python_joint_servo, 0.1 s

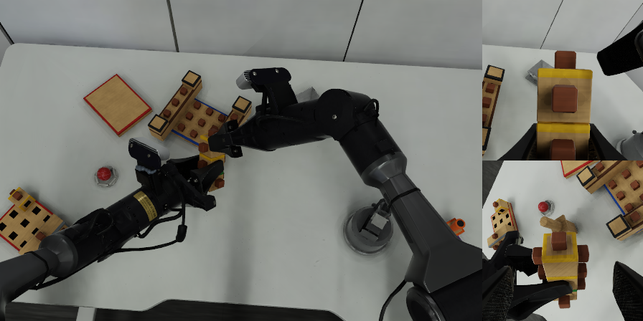R joints 28 110 -99 38 59 -13, 368 29 253, 13 69 -72, 52 -66 -54, 73. L joints -27 90 -33 24 -37 -41, 345 69 192, 71 -64 -30, -50 -75 43, 31. Camera 28 -14 943, 40 4 -92, 9 -100 0
right.servo_j([0.494, 1.926, -1.729, 0.669, 1.034, -0.226])
right.gripper.move(0.073)
left.servo_j([-0.476, 1.567, -0.578, 0.420, -0.637, -0.715])
left.gripper.move(0.031)

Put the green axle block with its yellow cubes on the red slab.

right.servo_j([0.431, 1.803, -1.623, 0.620, 1.037, -0.213])
right.gripper.move(0.074)
left.servo_j([-0.436, 1.529, -0.608, 0.406, -0.592, -0.704])
left.gripper.move(0.000)
